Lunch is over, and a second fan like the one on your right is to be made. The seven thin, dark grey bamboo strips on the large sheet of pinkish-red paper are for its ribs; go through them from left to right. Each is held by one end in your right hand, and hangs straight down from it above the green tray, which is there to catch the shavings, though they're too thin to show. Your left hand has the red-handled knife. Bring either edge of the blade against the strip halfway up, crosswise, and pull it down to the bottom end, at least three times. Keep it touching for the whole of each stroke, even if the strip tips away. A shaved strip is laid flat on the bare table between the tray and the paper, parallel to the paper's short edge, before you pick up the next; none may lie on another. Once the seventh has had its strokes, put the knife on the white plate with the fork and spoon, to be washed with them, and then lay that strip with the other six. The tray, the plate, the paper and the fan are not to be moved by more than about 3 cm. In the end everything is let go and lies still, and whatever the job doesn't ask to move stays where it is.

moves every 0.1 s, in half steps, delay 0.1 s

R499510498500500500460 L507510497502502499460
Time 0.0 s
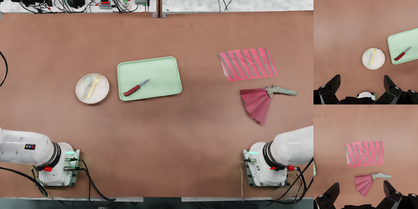C569 R637633412503600499600497509089e634589297 L383637402503599490599496488090e372589293

R496520495500498500460 L513518494502504499460
R492542491500496500460 L530540485506510498460
R487562486503494501460 L546556476509516496475
R486556482503494501472 L546552469509516496491
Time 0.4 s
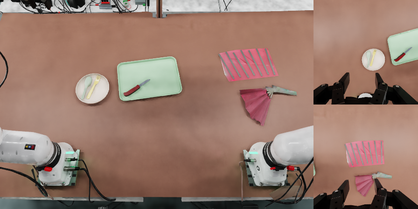C569 R637636412503600498600497509052e634589297 L385640402503600491599496487054e372588292

R484560472503492501479 L551554456510518493500
R481562467503492501493 L553554451510520493500
R480566463504490500500 L556560449512522493500
R484550468504492500500 L544546455510518493500
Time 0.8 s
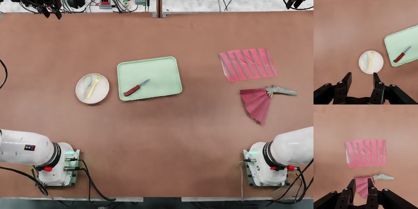C569 R635647411503600497599498512028e634588294 L392650400503600494598496479048e373587286

R483552466504492500500 L546548456510518493500
R486554467504492500500 L549550457510520493500
R483564466504490500500 L557558456512522493500
R487548471504492500500 L546544460510518493500
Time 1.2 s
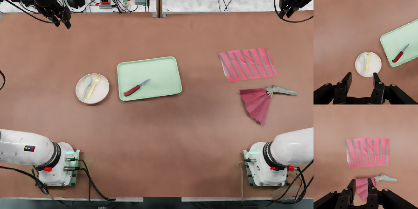C569 R633656408502600497599498514028e634587290 L399658396505600498596495472048e373586280

R485552470504492500500 L547546458510518493500
R484554468504492500500 L549546457512520493500
R481562467505490502500 L557554456512522493500
R485546471505492502500 L546540460510518493500
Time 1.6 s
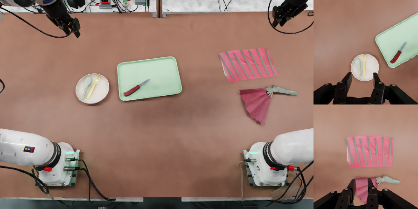C569 R631666406502600497599498517028e634586288 L406667392507600502593494464048e373586275

R483548470505492502500 L547542458510518493500
R480552469505492502500 L550544459510520493500
R477560468505492502500 L558552457512522493500
R481546471503492503500 L545538463510518493500
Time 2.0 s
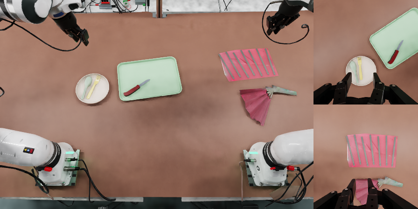C569 R629675403502600498598498520028e634586286 L414675389509600505590494456048e373586272

R481548471503492503500 L546540460510518493500
R481550471503492503500 L548542460510518493500
R478560470505492502500 L556550458511520491500
R480544474505492502500 L543538464510516493500
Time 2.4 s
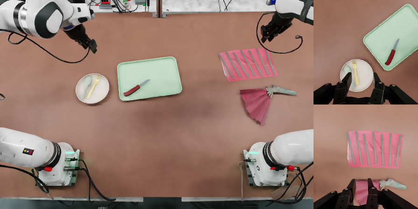C569 R627685400502600498597498523028e633586285 L421683385511599508586494450048e373586271

R479548472503492503500 L544542461510518493500
R479550472503492503500 L547544462510520493500
R479560472503492503500 L554550459512522493500
R481546478503494503500 L541538465510518493500
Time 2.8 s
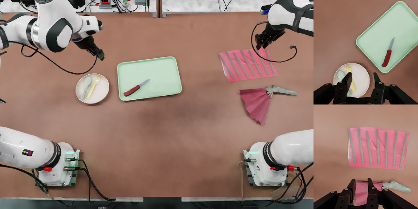C569 R625694397502600498597498526028e633586285 L428692381514598511582495443048e374586270

R481550478503492503500 L544542466510518493500
R480556480504492505500 L547546468510518493500
R476566480504492505500 L555558467510520493500
R480554485503494503500 L544546472508516494500
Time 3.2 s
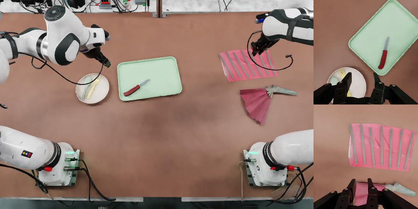C569 R623702394502600498596498529028e633586286 L434699377517597515577496436048e374586270

R478560485502494504500 L547554473507518495500
R477564488502492504500 L549560477508520494500
R477574486502492504500 L557570475510522493500
R478560490502494504500 L546556480507518495500
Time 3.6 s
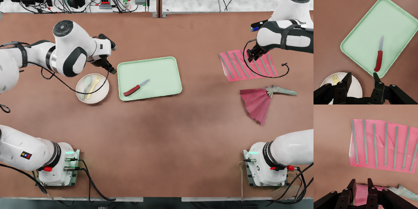C569 R621711391502600499595498531028e632586287 L441707373520596518572498431048e376586272

R480564489502494504500 L545562478507518495500
R479566492502494506500 L548564479507518495500
R478574490502492506500 L554574479510520493500
R481558491500494504500 L542560482507516495500
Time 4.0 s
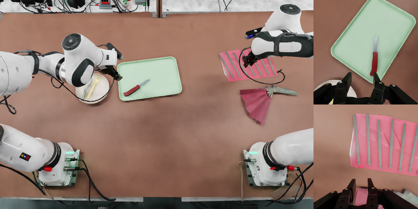C569 R620721389502600499594498534028e631587291 L447716370524595520566499425048e379586278

R481564491500496504500 L540568481505512496500
R480568494 L537572484503510497500
R481572495 L539576483503508497500
R482562495 L533566486502508499500
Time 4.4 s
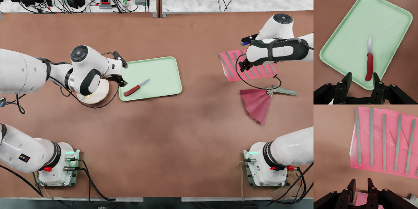C569 R618730387502600499593498536028e630589297 L452725367526594521562500422048e383588286

R483556496 L528562488
R484548498 L524554494
R485542500 L522544499
R487536499 L520538502
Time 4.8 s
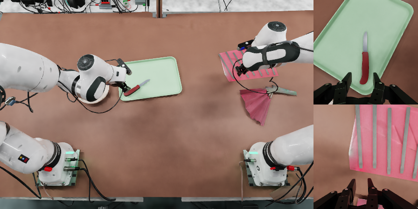C569 R618739387502600499593499537028e629591303 L455735364527594520561500421048e388591293

R487530499 L519532503
R487526499 L517528504
R487518499 L515520504
R487516499 L513518505
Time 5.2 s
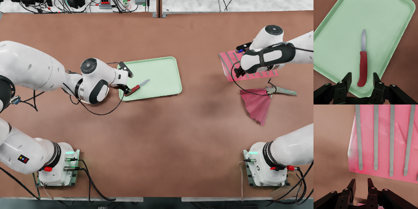C569 R618743386502600499593499537028e629592306 L456739364527594520561500421048e391593298

R487516499 L513516505
R487518499 L511518506
R487518499 L511520506
R488516498 L511516506
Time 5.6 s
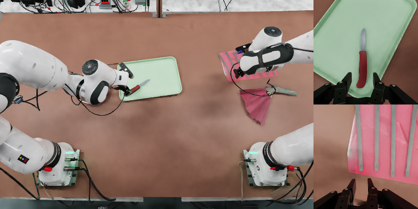C569 R617745386502600499593499537028e629593308 L457742364527594520561500421048e392594300

R488510498 L511512506
R489506500 L511506506
R487502501 L511502504
R487502501 L509500505
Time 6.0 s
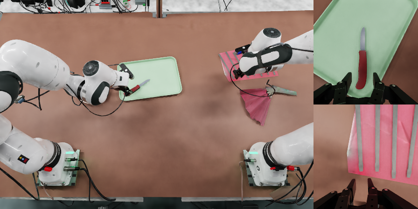C569 R617746386502600499593499537028e628594309 L457743364527594520561500421048e393595301

R487502501 L509500505
R491502500 L508502503
R495502498 L505502502
L503502501
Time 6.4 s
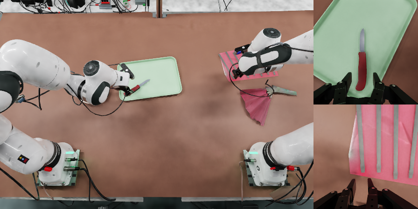C569 R616746386500600499593500536028e628594309 L458743364527594520560500420048e393595302

hold
hold
hold
hold
